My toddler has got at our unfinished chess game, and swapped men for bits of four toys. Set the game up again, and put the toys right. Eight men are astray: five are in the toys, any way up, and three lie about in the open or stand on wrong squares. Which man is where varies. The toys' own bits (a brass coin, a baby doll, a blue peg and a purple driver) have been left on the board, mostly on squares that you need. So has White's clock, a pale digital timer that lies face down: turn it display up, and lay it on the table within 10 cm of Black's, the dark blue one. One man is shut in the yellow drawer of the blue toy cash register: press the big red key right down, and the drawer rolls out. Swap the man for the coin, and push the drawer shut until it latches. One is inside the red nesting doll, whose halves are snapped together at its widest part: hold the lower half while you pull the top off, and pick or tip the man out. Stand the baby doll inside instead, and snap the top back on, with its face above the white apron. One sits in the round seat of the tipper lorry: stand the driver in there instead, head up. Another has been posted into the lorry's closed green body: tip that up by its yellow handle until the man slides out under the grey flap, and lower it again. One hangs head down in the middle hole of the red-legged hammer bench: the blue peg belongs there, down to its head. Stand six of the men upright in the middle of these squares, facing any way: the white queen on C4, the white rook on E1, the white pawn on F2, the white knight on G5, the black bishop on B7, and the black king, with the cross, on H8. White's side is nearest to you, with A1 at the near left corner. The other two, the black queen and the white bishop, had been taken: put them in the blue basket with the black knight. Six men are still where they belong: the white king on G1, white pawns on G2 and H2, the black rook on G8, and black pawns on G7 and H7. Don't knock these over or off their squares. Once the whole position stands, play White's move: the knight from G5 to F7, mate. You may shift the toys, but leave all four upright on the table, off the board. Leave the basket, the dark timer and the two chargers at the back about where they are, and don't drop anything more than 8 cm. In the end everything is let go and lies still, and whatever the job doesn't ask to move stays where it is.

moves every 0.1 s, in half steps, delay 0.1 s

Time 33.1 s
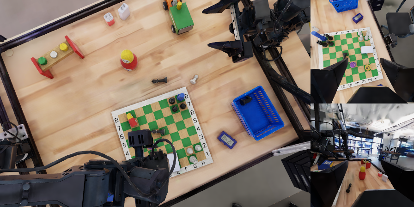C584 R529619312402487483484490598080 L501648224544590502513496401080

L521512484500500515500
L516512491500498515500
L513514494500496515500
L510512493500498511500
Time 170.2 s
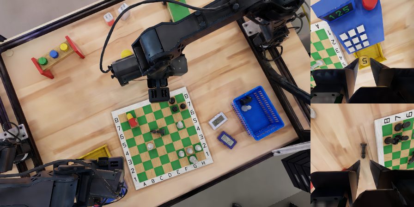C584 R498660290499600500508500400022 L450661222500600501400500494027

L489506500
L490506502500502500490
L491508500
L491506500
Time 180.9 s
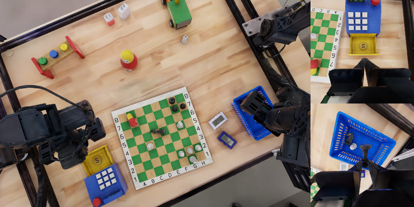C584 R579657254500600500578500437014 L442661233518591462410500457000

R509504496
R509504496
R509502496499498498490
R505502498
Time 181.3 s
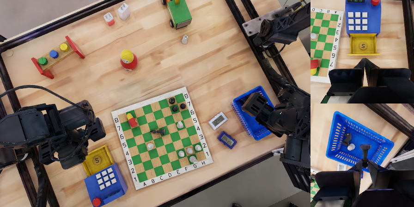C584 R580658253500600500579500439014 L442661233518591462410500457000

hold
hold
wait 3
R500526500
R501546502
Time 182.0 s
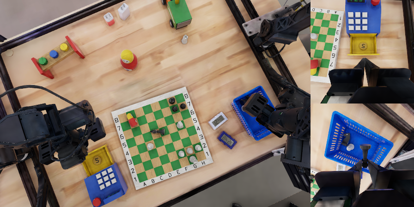C584 R581659253500600499579500439014 L442661233518591462410500457000

R502554504
R501538502
R499532503
R500526500
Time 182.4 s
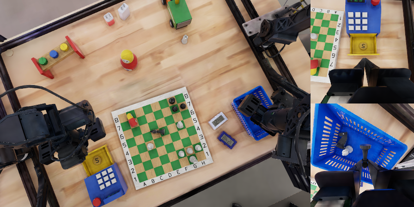C584 R581668253500600500579500439014 L442661233518591462410500457000

R500522500
R500516500
R501514502
R501512502
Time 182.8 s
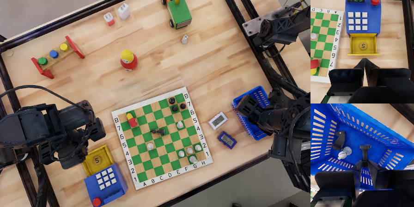C584 R581671253500600499579500439014 L442661233518591462410500457000

R500512500
R500512500
R501512502
R500508500
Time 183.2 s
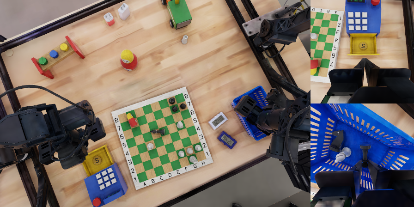C584 R581674254500600499579500439014 L442661233518591462410500457000

R500504500
hold
hold
hold
R500500500501500502514 L504522498
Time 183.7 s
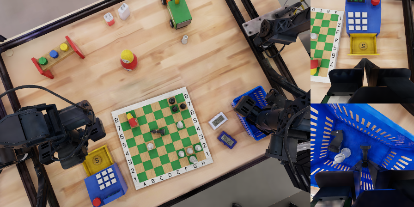C584 R581674254500600500579500439014 L442661233518591462410500457000

R501500502501500502511 L505544496
R500482500500498500508 L508548483
R498464501 L514538474
R498446501 L521518460
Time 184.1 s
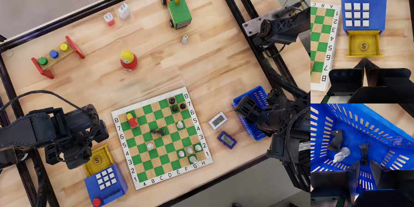C584 R581671253500600500579500439024 L443669230518591462410500457000

R501442502 L520504458
R501460502 L515500469
R501484502 L514500474
L514500474
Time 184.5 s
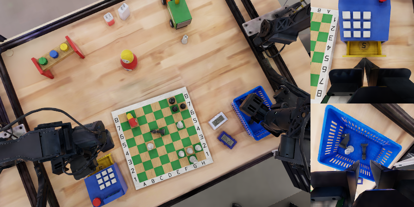C584 R581663254500600500579500439024 L446670223518591463410500457000

L514498472497500499500
L509498481
L509500485
L507500486
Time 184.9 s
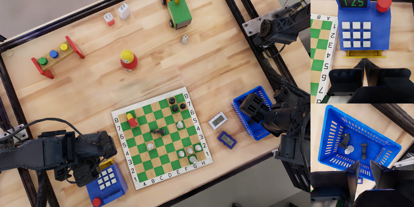C584 R581663254500600500579500439024 L448670219518591462410500457000

L508500488
L507498490
L505500491
L507498490
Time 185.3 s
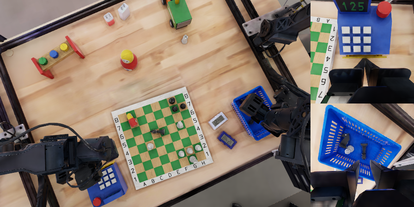C584 R581663254500600500579500439024 L449670217518591462410500457000

L507498490
L504500494
L502500495
hold
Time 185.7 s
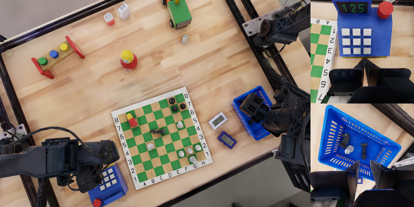C584 R581663254500600500579500439024 L450670216518591462410500457000

hold
hold
hold
R496472506498510501513 L492484517
R495446513497520499513 L485470535
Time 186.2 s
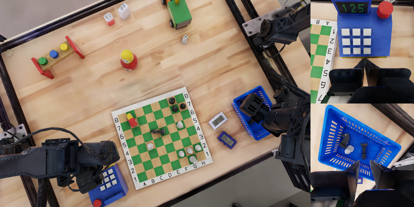C584 R581662253500600499579500439029 L450669216519591462410500456000

R485452524496532500508 L478460549505494502500
R477474537497538497500 L474458554508490503500
R472488539495540498500 L476452539515480504500
R474492540496540500500 L476450524522476505500
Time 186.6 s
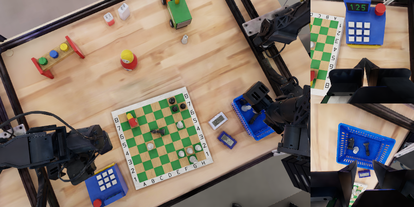C584 R576654260499600496561497421037 L445660225519592467413501451000

R476496539497540499500 L476442506528474503500
R476496539497542497500 L475436498529476500500
R475498538495540498500 L475434494526478495500
R477500537495540498500 L478434495526478490500
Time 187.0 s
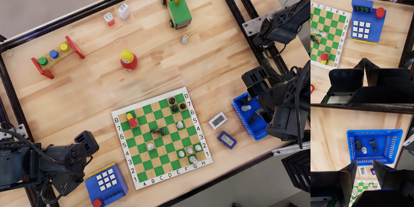C584 R572653267498600494537495407037 L441648225523597490422512439000

R476498535495540498500 L486460498516486493500
R476498535497540497500 L496486500505494498500
R479500536497540497500
R479500536497542497500
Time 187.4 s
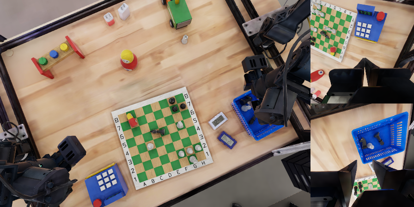C584 R567652274497600491509491401037 L439643225526597498426519435000

R480500533495540498500
R479500531495540498500
R480500533495540498500
R480500533495540498500
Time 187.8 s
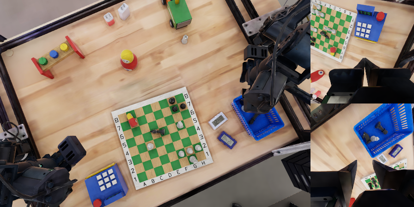C584 R563652281495599489481488403037 L439643225526597498426519435000

R481500531495540498500
R481500531497540497500
R481500531497540497500
R481500531495540498500
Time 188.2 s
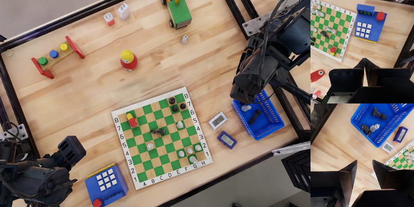C584 R559652287492599488455485412037 L439643225526597498426519435000

R481500531495540498500
R483500530495540498500
R490500518497524499500
R491502515497522499500
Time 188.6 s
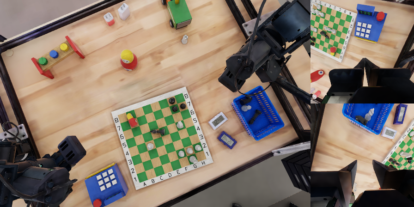C584 R556652292490599487434483427037 L439643225526597498426519435000

R490502516496524500500
R489500518496524500500
R494500511499514498500
R495500509500512500500
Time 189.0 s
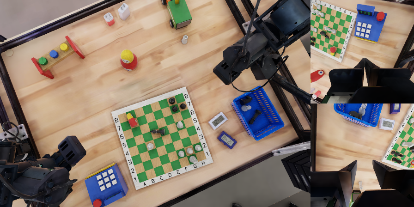C584 R554652295488598486425482437037 L439643225526597498426519435000

R495500509498512501500
R493502510497514499500
R493502510497514499500
R495502509499512498500
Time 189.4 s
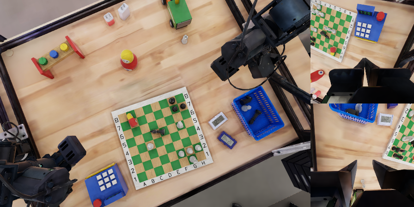C584 R553651297486598486420481443037 L439643225526597498426519435000

R495502509499512498500
R498500505498508501500
hold
hold
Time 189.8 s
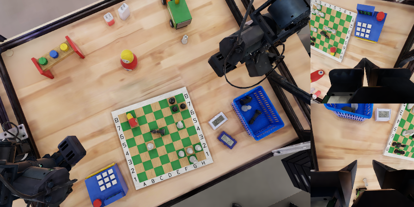C584 R552651298486598486417480448037 L439643225526597498426519435000

hold
hold
R492500512497516499500
R484500523495532498500
R482500528495540498500
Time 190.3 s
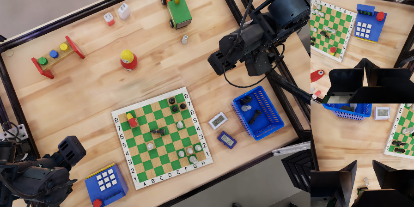C584 R551652300485598486412480458037 L439643225526597498426519435000

R484500527493540499500
R483500525491540500500
R482500528493540499500
R482500528494540501500
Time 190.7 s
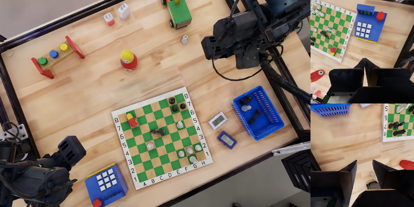C584 R547652305481597487403479485037 L439643225526597498426519435000

R482500528494540501500
R482500528491540500500
R484500527491540500500
R482500528492540501500
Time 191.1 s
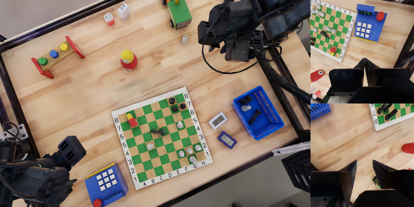C584 R544652311477597488403479513037 L439643225526597498426519435000

R481498526492538501500
R483500525491538500500
R483500525491540500500
R482500528489540500500
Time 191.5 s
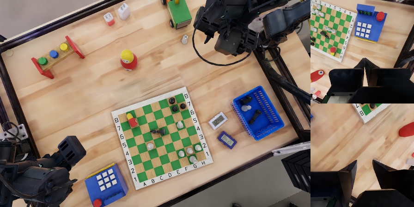C584 R540652316473596489411480540037 L439643225526597498426519435000

R481500526490540502500
R483500525490538502500
R484502523489538500500
R483502525489540500500
